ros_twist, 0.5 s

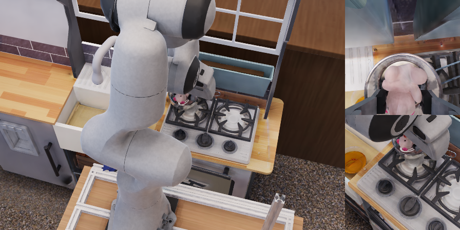R 397 -11 56, 6 0 -100, -11 -99 -1, 39. Camera -482 -218 1194, 56 16 -81, 26 -96 0

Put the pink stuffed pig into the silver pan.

twist: {linear: {x: 0.000, y: -0.002, z: 0.000}, angular: {x: -0.01, y: 0.00, z: 0.00}}
gripper: {position: 0.051}
